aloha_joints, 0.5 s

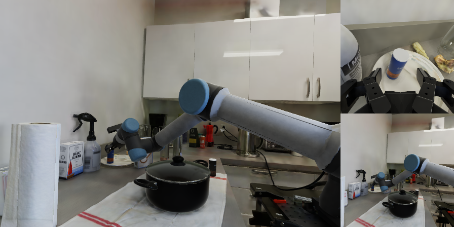R joints -205 -19 54 -180 -104 -9, 914 -350 102, 61 -56 -55, -51 -82 26, 62. Camera 401 528 320, 21 -98 0, -98 -21 4
[-3.582, -0.340, 0.943, -3.141, -1.823, -0.152, 0.73]

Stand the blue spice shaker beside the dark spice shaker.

[-3.591, -0.331, 0.933, -3.166, -1.796, 0.119, 0.72]
